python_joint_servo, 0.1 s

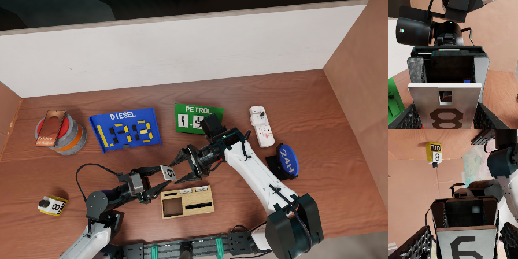R joints 21 91 70 -58 -68 103, 227 3 230, -26 89 -38, -96 -28 1, 57. L joints -21 64 13 66 54 -12, 217 33 255, 28 -95 14, -96 -28 0, 44. Camera 49 -50 878, 45 -3 -89, -10 -99 -2
right.servo_j([0.371, 1.586, 1.225, -1.009, -1.184, 1.795])
right.gripper.move(0.057)
left.servo_j([-0.359, 1.121, 0.224, 1.157, 0.938, -0.211])
left.gripper.move(0.044)

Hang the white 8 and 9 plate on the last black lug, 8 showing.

right.servo_j([0.318, 1.634, 1.275, -1.153, -1.193, 1.656])
right.gripper.move(0.058)
left.servo_j([-0.360, 1.126, 0.222, 1.157, 0.937, -0.214])
left.gripper.move(0.035)
